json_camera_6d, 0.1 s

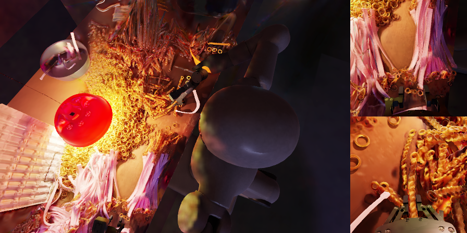R -7 -82 1069, -53 52 67, -64 -76 8, 14. L -253 441 724, 11 -25 96, 98 18 -7, 35. Camera 1014, 0 -34 -94
{"right": {"position": [-0.007, -0.082, 1.069], "rotation": [-0.551, 0.389, -0.738, -0.641, -0.764, 0.076], "gripper": 0.014}, "left": {"position": [-0.253, 0.441, 0.724], "rotation": [0.160, -0.950, -0.267, 0.980, 0.184, -0.069], "gripper": 0.035}}

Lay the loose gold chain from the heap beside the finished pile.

{"right": {"position": [0.005, -0.095, 1.053], "rotation": [-0.548, 0.389, -0.740, -0.637, -0.768, 0.067], "gripper": 0.002}, "left": {"position": [-0.253, 0.441, 0.724], "rotation": [0.160, -0.950, -0.267, 0.980, 0.184, -0.069], "gripper": 0.035}}
